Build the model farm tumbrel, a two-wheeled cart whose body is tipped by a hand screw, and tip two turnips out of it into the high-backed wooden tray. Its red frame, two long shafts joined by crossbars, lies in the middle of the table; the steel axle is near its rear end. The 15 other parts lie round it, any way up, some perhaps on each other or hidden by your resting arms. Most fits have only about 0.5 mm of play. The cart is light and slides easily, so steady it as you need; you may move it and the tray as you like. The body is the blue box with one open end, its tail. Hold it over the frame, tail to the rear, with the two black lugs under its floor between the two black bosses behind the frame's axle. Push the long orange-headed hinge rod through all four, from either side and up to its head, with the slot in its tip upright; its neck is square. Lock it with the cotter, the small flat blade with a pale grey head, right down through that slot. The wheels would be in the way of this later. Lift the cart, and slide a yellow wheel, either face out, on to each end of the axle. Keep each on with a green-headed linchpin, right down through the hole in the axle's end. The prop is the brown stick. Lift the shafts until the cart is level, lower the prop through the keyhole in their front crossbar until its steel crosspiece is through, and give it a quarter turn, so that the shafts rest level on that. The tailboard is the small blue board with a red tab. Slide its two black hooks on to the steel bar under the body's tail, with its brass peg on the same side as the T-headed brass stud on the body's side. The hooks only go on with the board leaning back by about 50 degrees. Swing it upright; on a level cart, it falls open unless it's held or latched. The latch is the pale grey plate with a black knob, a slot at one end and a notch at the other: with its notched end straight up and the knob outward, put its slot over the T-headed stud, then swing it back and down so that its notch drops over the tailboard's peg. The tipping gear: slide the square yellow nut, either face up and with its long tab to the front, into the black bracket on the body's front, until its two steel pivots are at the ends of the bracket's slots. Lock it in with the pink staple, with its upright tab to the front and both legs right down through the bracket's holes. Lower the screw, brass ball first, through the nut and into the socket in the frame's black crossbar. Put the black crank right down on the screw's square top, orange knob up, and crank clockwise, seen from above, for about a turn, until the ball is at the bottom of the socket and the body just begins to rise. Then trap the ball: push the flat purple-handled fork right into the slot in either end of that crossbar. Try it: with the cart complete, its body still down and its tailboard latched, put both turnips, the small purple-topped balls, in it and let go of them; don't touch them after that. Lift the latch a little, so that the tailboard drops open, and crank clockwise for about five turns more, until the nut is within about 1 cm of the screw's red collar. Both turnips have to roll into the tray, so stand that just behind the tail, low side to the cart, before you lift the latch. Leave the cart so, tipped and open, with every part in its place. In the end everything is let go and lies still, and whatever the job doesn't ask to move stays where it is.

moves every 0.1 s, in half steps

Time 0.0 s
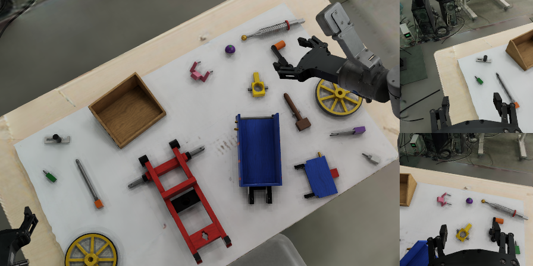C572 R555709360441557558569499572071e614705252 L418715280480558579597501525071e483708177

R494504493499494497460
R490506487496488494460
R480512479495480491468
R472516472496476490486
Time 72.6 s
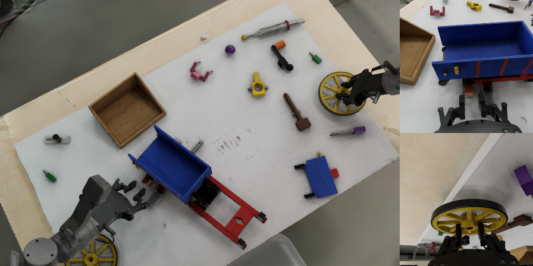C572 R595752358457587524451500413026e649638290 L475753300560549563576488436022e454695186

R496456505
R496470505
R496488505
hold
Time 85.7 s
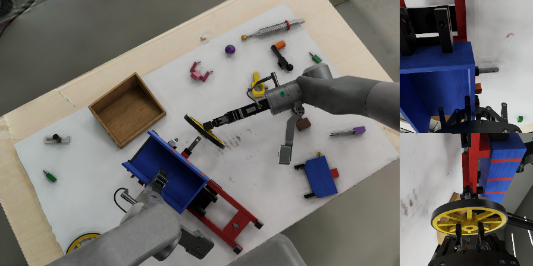C572 R513742332406521471489406468026e608670307 L482742299492589546436530429005e437640227

R492502493 L506498502
R490500492 L506498502
R490500492 L504498501
R492500493 L504498501
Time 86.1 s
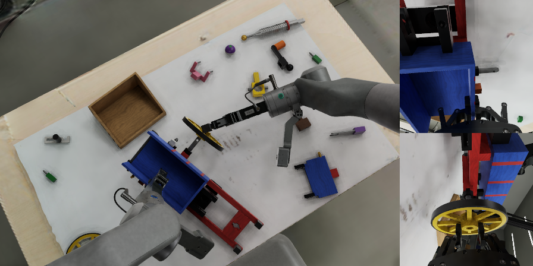C572 R512742331406521471489406468026e608670307 L482742299492589546436530429005e437640227

R492500493 L506498502
R488500491 L506498502
R489502489 L504498501
R489502489 L504498501
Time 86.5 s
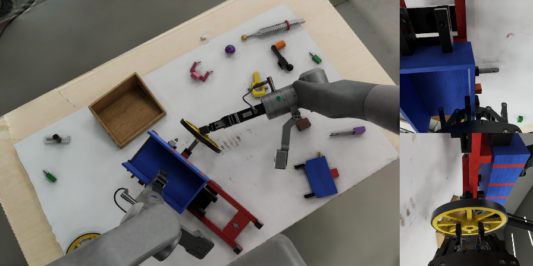C572 R510743329406521471489406468026e608671307 L482742299492589546436530429005e437640227

R489502489e503512493 L506498502
R488502487e503512493 L506498502
R489502489 L504498501
R491502490 L504498501
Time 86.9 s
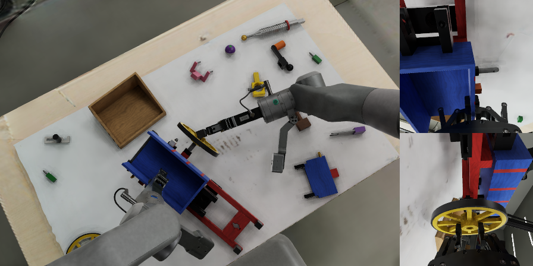C572 R509744327406521471489406468026e608672306 L482742299492589546436530429005e437640227

R489502489 L506498502
R489502489 L506498502
R489502489 L504498501
R489502489 L504498501
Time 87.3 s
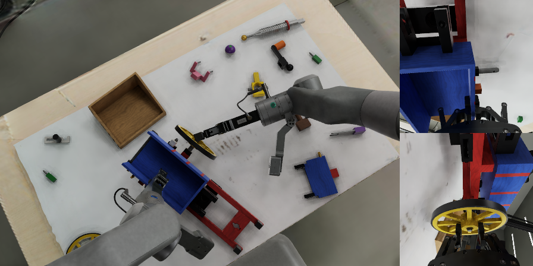C572 R507744326406521471489406468026e608672306 L482742299492589546436530429005e437640227

R489502489 L506498502
R489502489 L506498502
R489502489 L506498502
R491500490 L506498502
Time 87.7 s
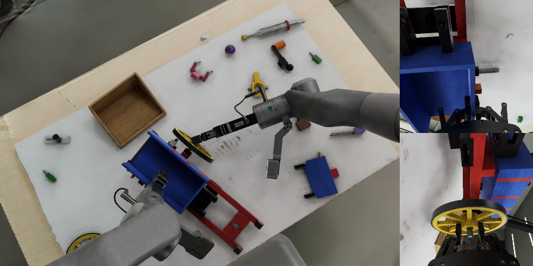C572 R506745324406521471489406468026e607673305 L482742299492589546436530429005e437640227

R492500493 L504498501
R495500496 L504498501
R494500498 L504498501
R497498497 L504498501
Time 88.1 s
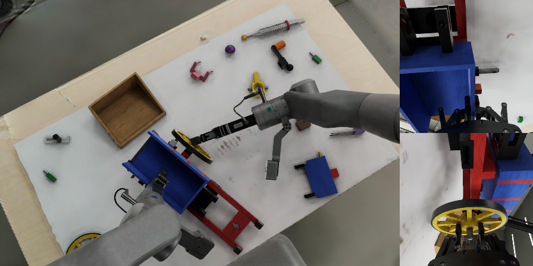C572 R506745324406521471489406468026e607673305 L483742299492588546436531429005e437641227

R497498497 L504498501
R497498497 L504498501
R496498499 L504498501
R496498499 L504498501
R497498497 L504498501
R497498497
R497498497
R496498499
R496498499499500502514
R495498496499500502507
R495500496
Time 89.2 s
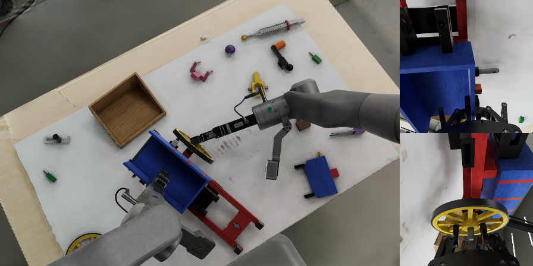C572 R506745324406520472490406468033e607673305 L483742300492588546436531430005e437641227

R496500494
R496500494
R496500494
R500498496 L496504500498502499496
R505496498 L495506502
R516494504 L494506504499502497496
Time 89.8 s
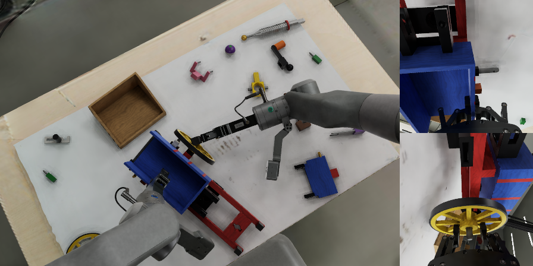C572 R506745324406520471490406468033e608673305 L483742300494589546435531431005e437641227

R523494507 L492506503
R534494511 L488508502498500499496
R540490514 L488508502
R525494512 L488508502498502499496
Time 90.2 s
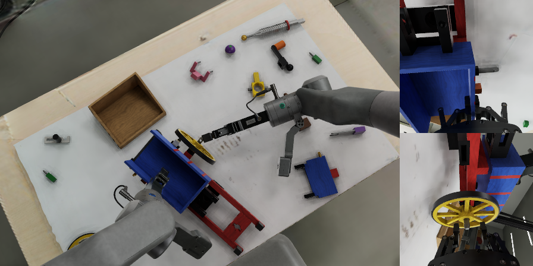C572 R513744326406520471490406468033e611671305 L483743301496589545434532432005e437641227

R507496505 L488508502
R500498500 L487506499499500502514
L490506498499498502507
L491506496
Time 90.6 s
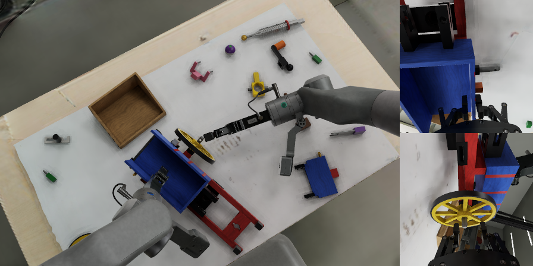C572 R513743326406520471490406468033e612671305 L483743301497589546433533433013e436641226

L491506494
L491506494
L491506494
L490502492
L491498490
L493488484
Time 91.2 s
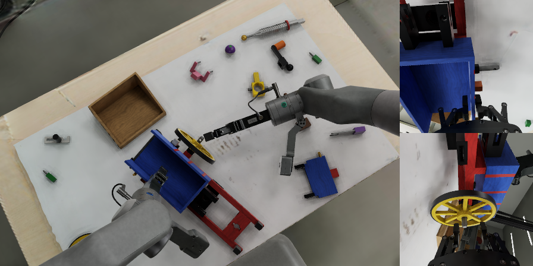C572 R513743326406520471490406468033e612671305 L483742301497589546434533433012e436640226

L494482483
L492488488
L492492488
L494492487
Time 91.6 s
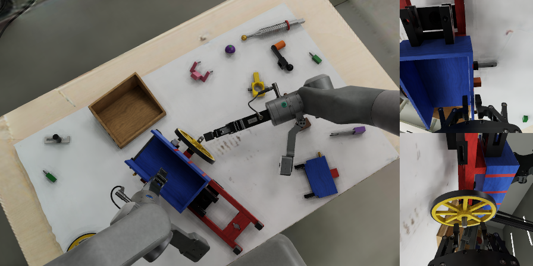C572 R513743326406520471490406468033e612671305 L483739299497589546434533433012e435638224

L494492489
L494494489
L492494488
L492494488
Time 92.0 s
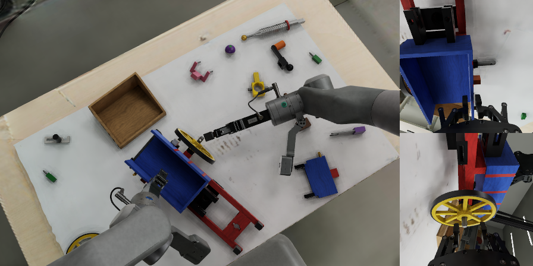C572 R513743326406520471490406468033e612671305 L483737298497589546434533433012e434637223

L491496490
L493500491
L494504493
L494504493
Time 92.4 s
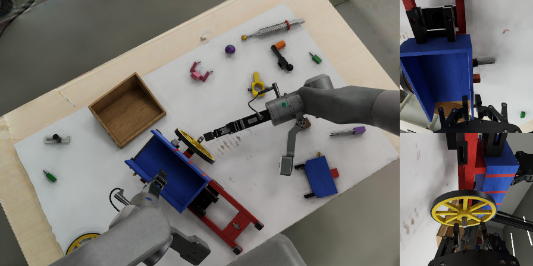C572 R513743326406520471490406468033e612671305 L483736298497589546434533433012e434636222

L491504494
L491506494
L491506494
L492506493
L492506493
L492506493
L492506493
L494506493
L495504496
L496502499
